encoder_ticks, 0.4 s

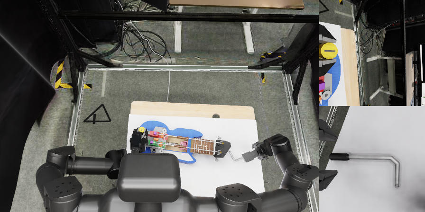R joints -32 -68 77 -58 30 -20 33, 290 -593 66, 6 -13 -99, 91 42 0, 54. L joints -36 38 -103 -103 60 -19 69, 368 67 167, 86 -10 -50, -11 -99 0, 30. Camera 59 -16 1364, 36 -1 -93, 3 -100 2
1685,1271,2929,1393,2388,1825,2420,54,1643,2477,871,876,2733,1835,2831,30

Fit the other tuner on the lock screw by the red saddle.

1685,1271,2929,1393,2388,1825,2420,54,1644,2475,871,879,2733,1834,2830,0
